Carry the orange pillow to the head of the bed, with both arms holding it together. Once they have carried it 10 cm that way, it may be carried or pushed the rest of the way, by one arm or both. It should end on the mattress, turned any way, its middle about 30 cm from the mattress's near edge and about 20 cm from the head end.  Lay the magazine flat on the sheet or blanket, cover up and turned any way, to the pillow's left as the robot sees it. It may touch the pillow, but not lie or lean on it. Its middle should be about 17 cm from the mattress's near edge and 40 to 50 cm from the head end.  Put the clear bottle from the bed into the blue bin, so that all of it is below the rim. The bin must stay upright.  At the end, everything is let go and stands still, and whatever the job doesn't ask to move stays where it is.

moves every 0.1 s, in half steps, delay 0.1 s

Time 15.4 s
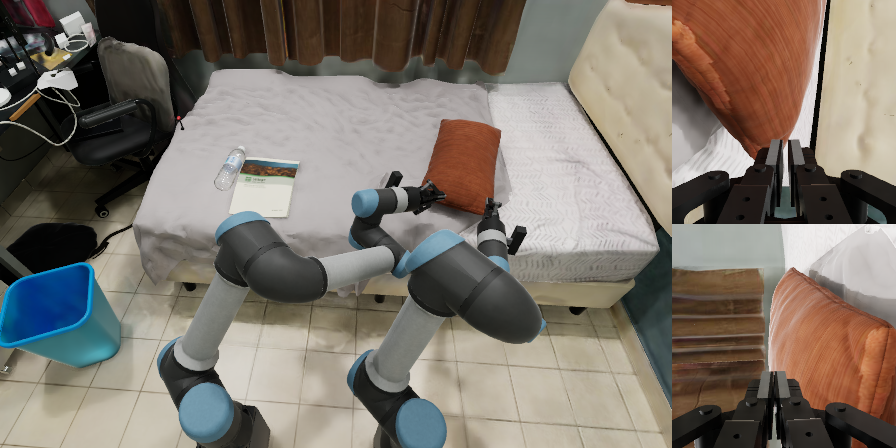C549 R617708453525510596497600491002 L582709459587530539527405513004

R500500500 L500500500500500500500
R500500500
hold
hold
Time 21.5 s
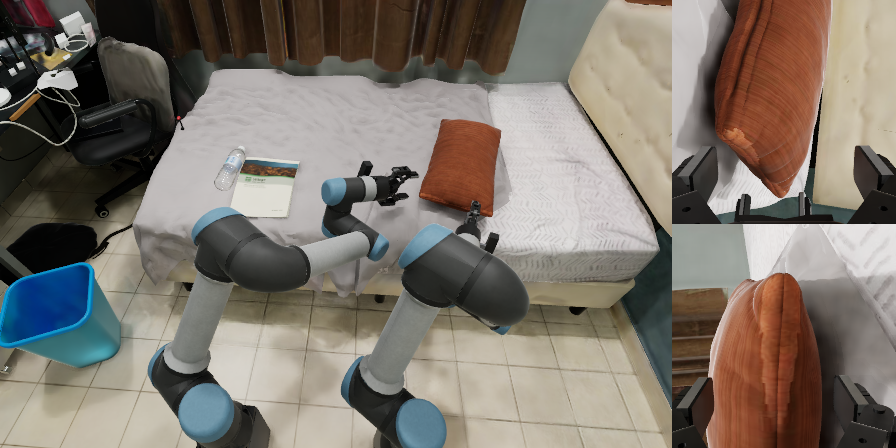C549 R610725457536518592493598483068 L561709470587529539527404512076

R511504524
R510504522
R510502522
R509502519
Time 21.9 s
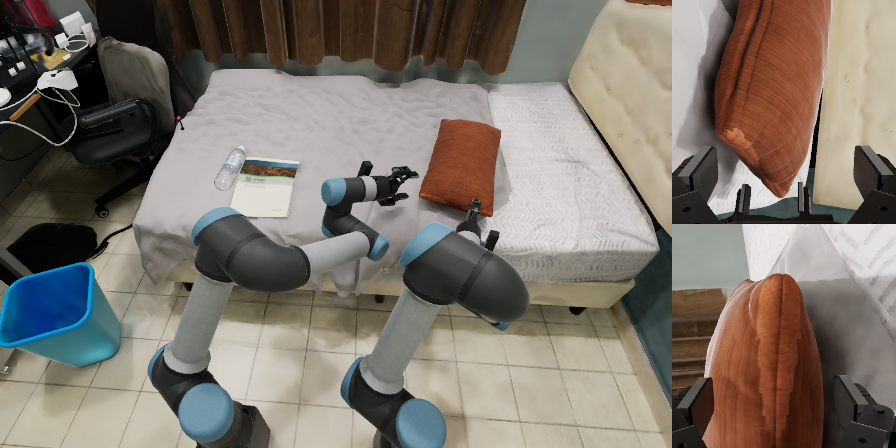C549 R611726460536518592493598483068 L561709470587529539527404512076

R509502519
R508502517
R506502516
R507500514
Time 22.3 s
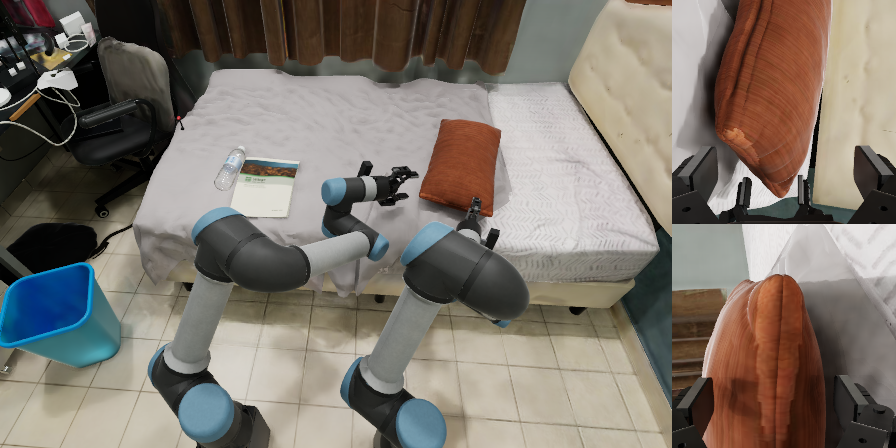C549 R612726462536518592493598483068 L561709470587529539527404512076

R505500513
R506500511
R504500510
R504500510
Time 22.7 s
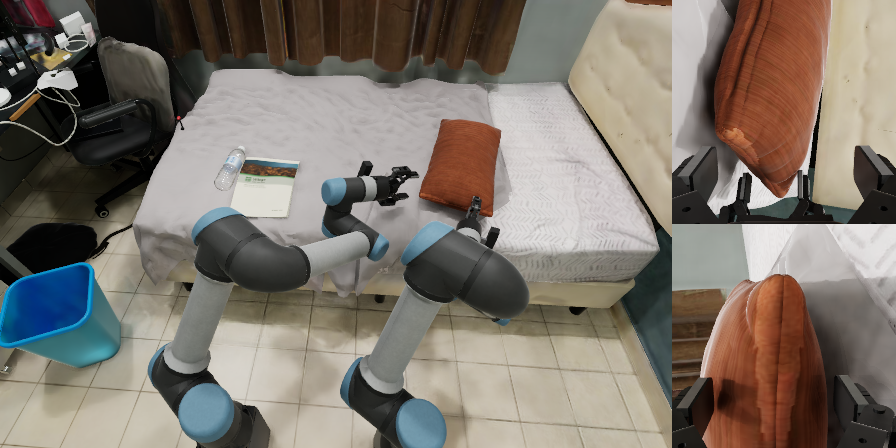C549 R612727464536518592493598483068 L561709470587529539527404512076

R504500510
R504500510
R505500509
R505500509
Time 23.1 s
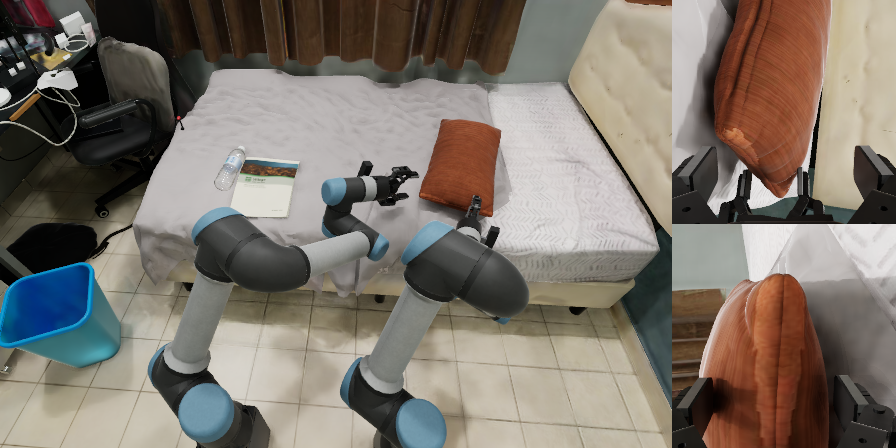C549 R613727465536518592493598483068 L561709470587529539527404512076

R505500509
R505500509
R504500510
R505500509
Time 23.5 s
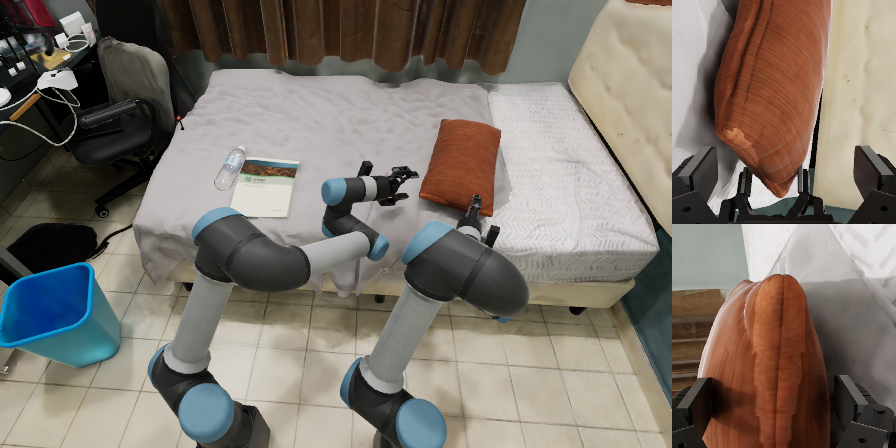C549 R613727466536518592493598483068 L561709470587529539527404512076

R503500508500502500460
R504500506500502500460
R503498503500502500460
R503498503500500500460
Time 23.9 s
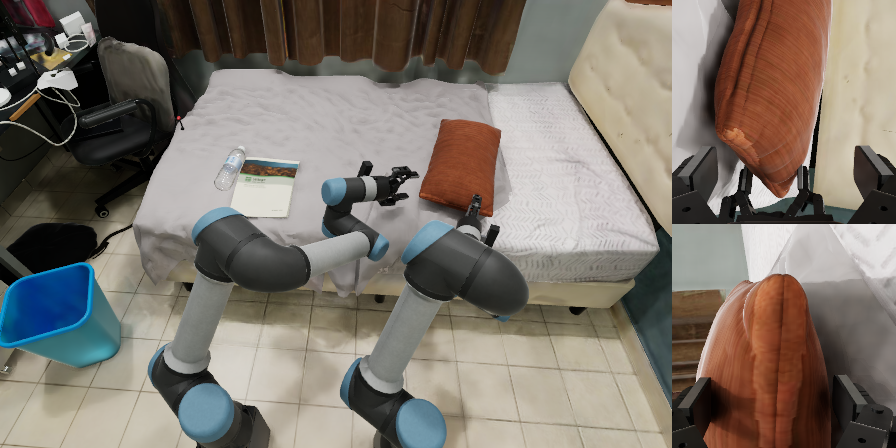C549 R613727466536518591493598483059 L561709470587529539527404512076

R501498503500500500460
R501498503500500500464
R502500501500500500472
R500500500500500500474
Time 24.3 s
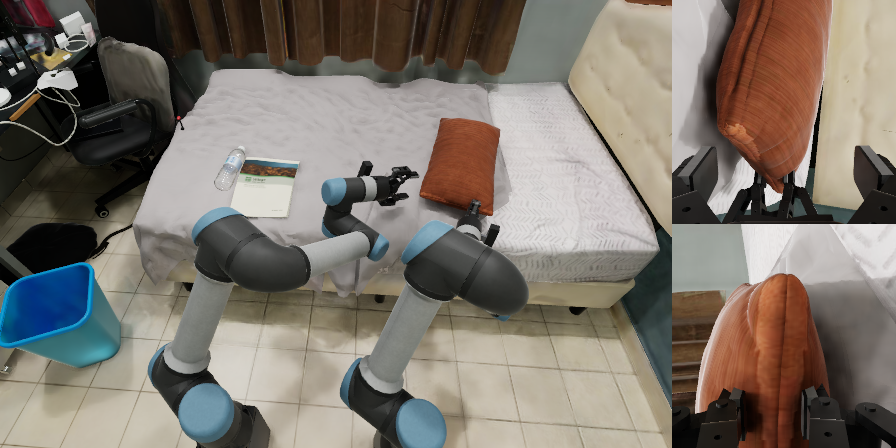C549 R614727467536518591493598483021 L561709470587529539527404512076

R500500500500500500484
R500500500500500500485
R500500500500500500486
R500500500500500500486
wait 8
R500488500
R500476500
R500464500
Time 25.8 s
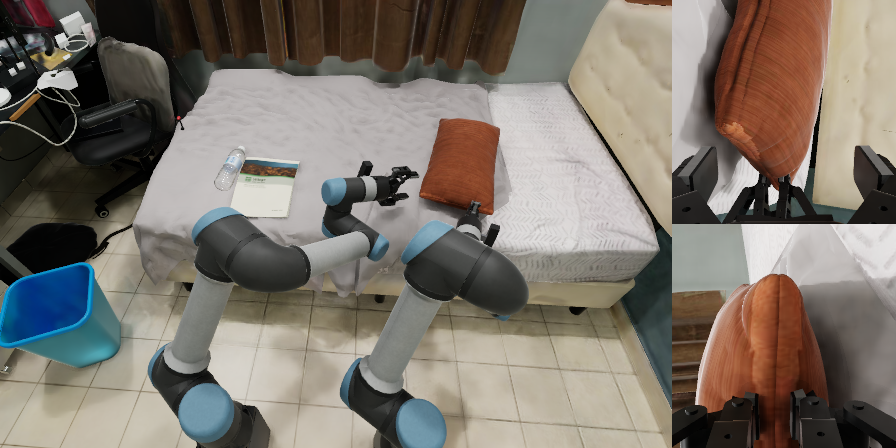C549 R614727467536518591493598483013 L561709470587529539527404512076

R500454500
R501458498
R501454498
R501452498
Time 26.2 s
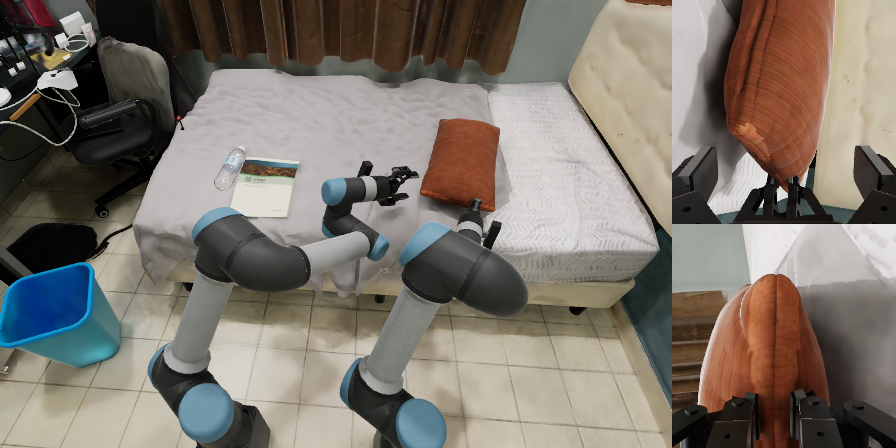C549 R614723467536519591493598483013 L561709470587529539527404512076

R500448500
R500444500
R500450500
R501460498
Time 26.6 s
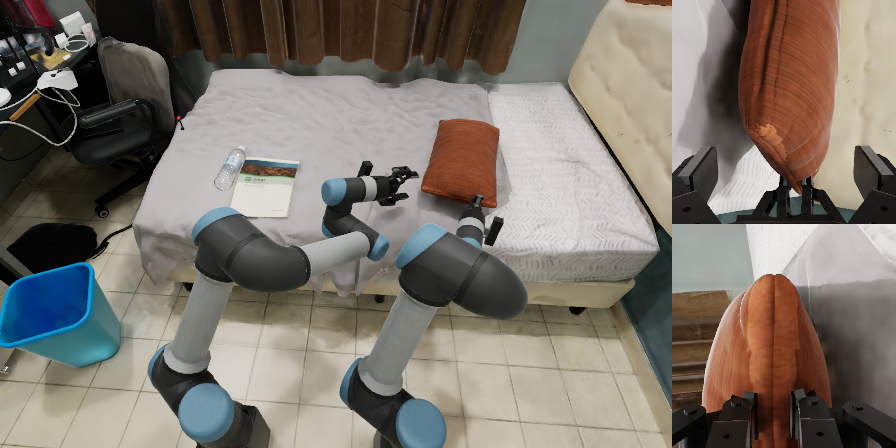C549 R614719467536519591492598483014 L561709470587529539527404512076

R501472498
R501480498
R500484500
R500486500
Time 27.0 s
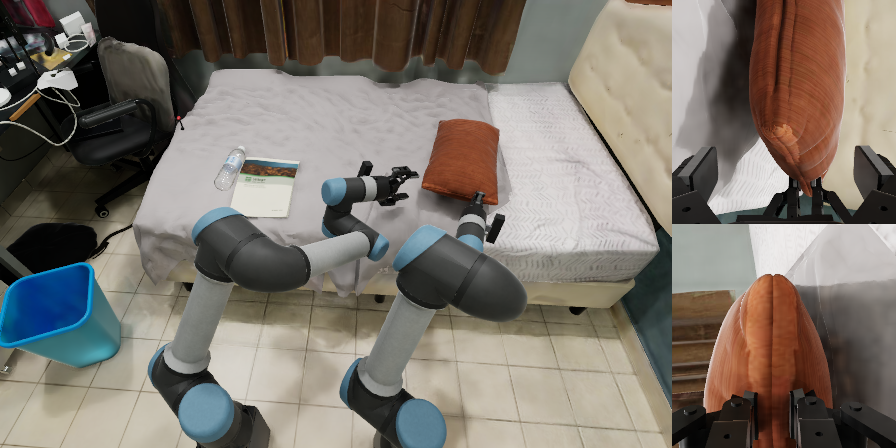C549 R614716467536519591493598483014 L561709470587529539527404512076

R500488500
R500492500
R501496498
hold
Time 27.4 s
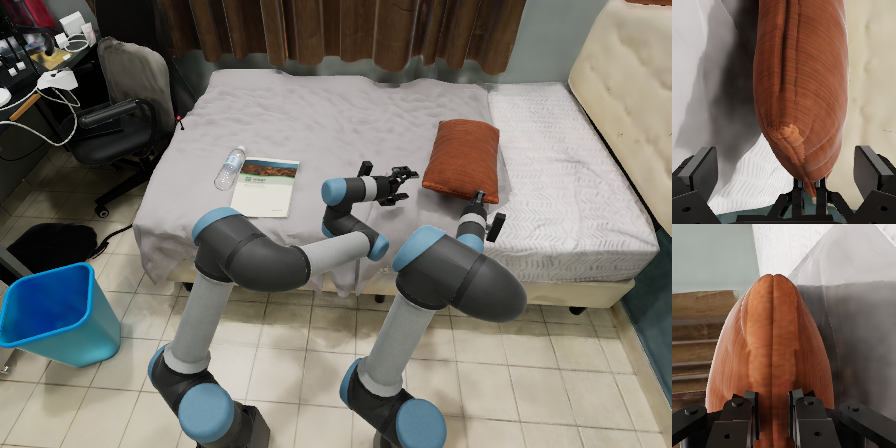C549 R614715467536518591493598483013 L561709470587529539527404512076

hold
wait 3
L511504505500500500492
L522506509500500500492
L531510515500500500492
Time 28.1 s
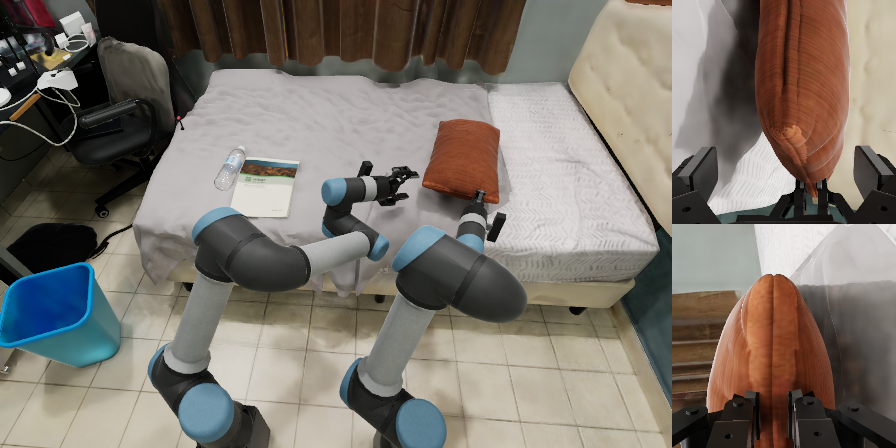C549 R614714467536518591493598484013 L561709470587529539527404512076

L538512518
L540514519
L540514519
L538514518
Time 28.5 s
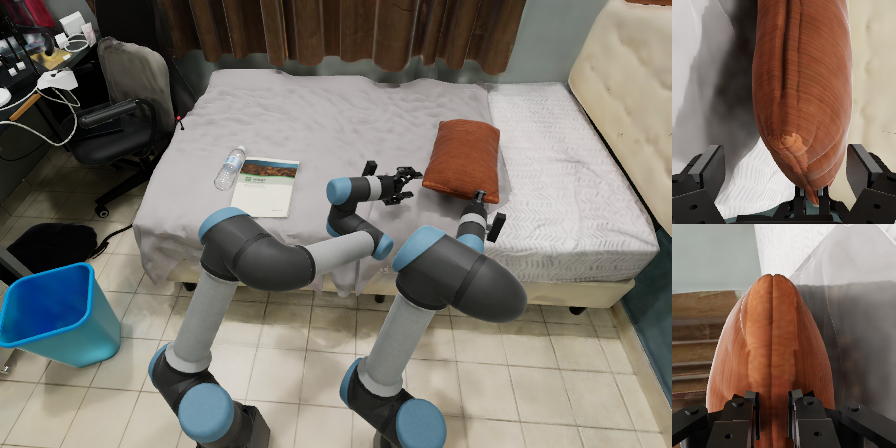C549 R614714467536518591493598484013 L565710472587529539527404512068

L529510513
L528510512500500500491
L526510511500500500491
L525510513500500500491
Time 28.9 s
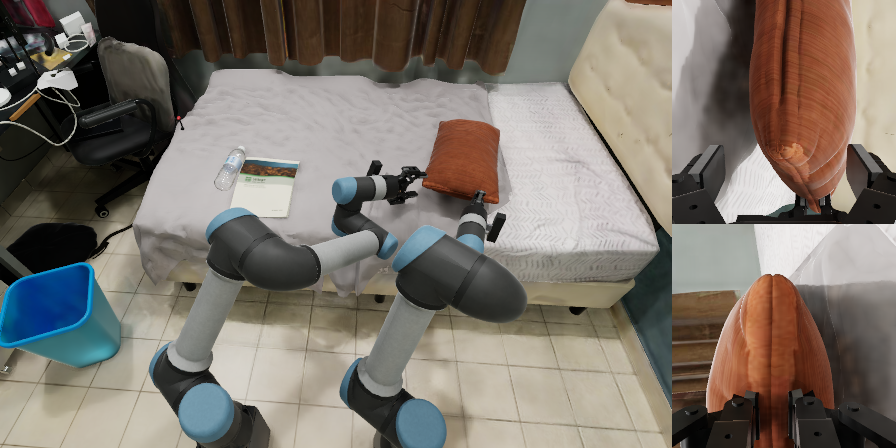C549 R614714467536518591493598484013 L569711474587529539527404512068

L525508513
L523508512
L521508511
L520508509
